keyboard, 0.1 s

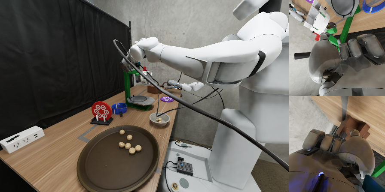R 252 328 1250, -69 60 41, 37 77 -51, 41, tips -24 -131 245, -20 -182 246, -3 -140 142, 17 -141 135, 35 -148 125. L -70 77 762, 28 77 57, -92 5 38, 39, tips -62 141 224, -61 190 226, -30 149 127, -9 151 124, 10 157 116. Camera 407, 0 34 94, 100 1 0

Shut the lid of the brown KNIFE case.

R> a2 r2 s4 e4 l1 z6 L> z2
